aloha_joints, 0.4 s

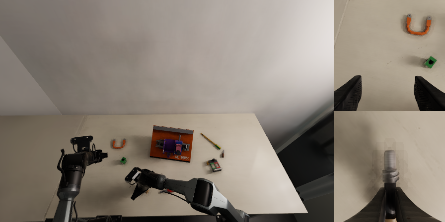R joints 71 129 -97 0 52 16, 181 148 31, 9 17 -98, 80 -60 -3, 12. L joints 10 63 -59 9 61 -3, 256 374 261, 48 23 -85, 23 -96 -13, 61. Camera -52 34 926, 67 -2 -74, -1 -100 2
[0.167, 1.103, -1.027, 0.149, 1.063, -0.059, 0.61, 1.235, 2.252, -1.685, -0.008, 0.902, 0.271, 0.12]

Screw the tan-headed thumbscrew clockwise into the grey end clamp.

[-0.386, 1.136, -0.936, 0.460, 1.028, -0.197, 0.48, 0.989, 2.074, -1.513, 0.518, 0.884, 0.277, 0.00]
